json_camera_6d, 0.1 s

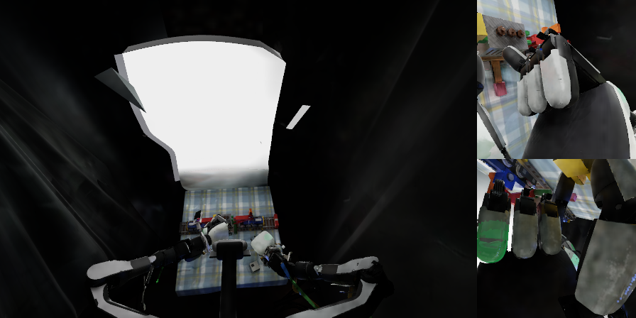R 107 436 1087, -43 73 53, 42 68 -60, 22, tips 53 102 64, 60 55 69, 27 85 -6, 44 78 -15, 57 75 -29. L -109 304 1135, -5 22 97, 97 -21 9, 23, tips 38 -97 71, 42 -51 77, 19 -77 4, 34 -75 -9, 48 -74 -22. Camera 1183, -3 -64 -77
{"right": {"position": [0.107, 0.436, 1.087], "rotation": [0.797, 0.032, 0.603, 0.424, 0.681, -0.597], "gripper": 0.022, "thumb": [0.053, 0.102, 0.064], "index": [0.060, 0.055, 0.069], "middle": [0.027, 0.085, -0.006], "ring": [0.044, 0.078, -0.015], "little": [0.057, 0.075, -0.029]}, "left": {"position": [-0.109, 0.304, 1.135], "rotation": [-0.227, -0.953, 0.202, 0.973, -0.212, 0.094], "gripper": 0.023, "thumb": [0.038, -0.097, 0.071], "index": [0.042, -0.051, 0.077], "middle": [0.019, -0.077, 0.004], "ring": [0.034, -0.075, -0.009], "little": [0.048, -0.074, -0.022]}}

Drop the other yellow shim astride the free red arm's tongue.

{"right": {"position": [0.105, 0.408, 1.071], "rotation": [0.782, -0.011, 0.623, 0.437, 0.722, -0.536], "gripper": 0.006, "thumb": [0.053, 0.102, 0.064], "index": [0.060, 0.055, 0.069], "middle": [0.027, 0.085, -0.006], "ring": [0.044, 0.078, -0.015], "little": [0.057, 0.075, -0.029]}, "left": {"position": [-0.104, 0.302, 1.130], "rotation": [-0.259, -0.929, 0.263, 0.965, -0.240, 0.104], "gripper": 0.035, "thumb": [0.038, -0.097, 0.072], "index": [0.042, -0.051, 0.077], "middle": [0.019, -0.077, 0.004], "ring": [0.034, -0.075, -0.009], "little": [0.048, -0.074, -0.022]}}
